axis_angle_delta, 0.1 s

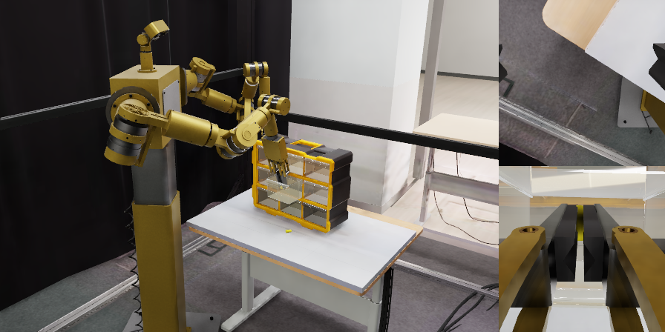R 458 58 177, 18 27 -95, 82 -57 0, 4. L 359 482 197, 4 -2 -100, 3 -100 2, 91. Camera 518 -1773 921, -10 93 -34, 99 11 0

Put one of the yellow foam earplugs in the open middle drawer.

right position: -0.1 0.1 -0.9; rotation: -0.50 0.84 0.21 0.1; gripper: 2.1
left position: 0.0 0.0 0.0; rotation: 0.09 0.15 -0.98 0.1
